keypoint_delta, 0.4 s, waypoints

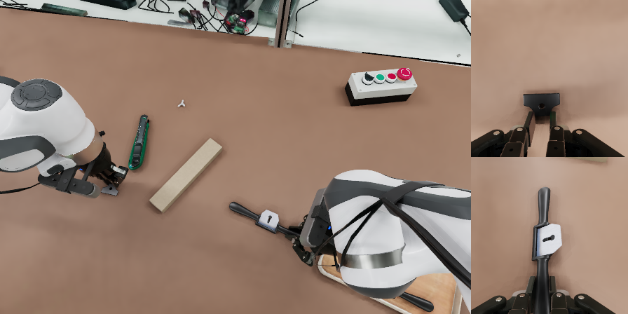R 135 756 184, -51 82 25, 44 0 90, 19. L -319 756 321, 0 100 -1, -97 1 25, 22. Camera 771, 0 89 46, 100 0 0

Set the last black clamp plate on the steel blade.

R500500500509500517492500482 L505473497522500497480500508
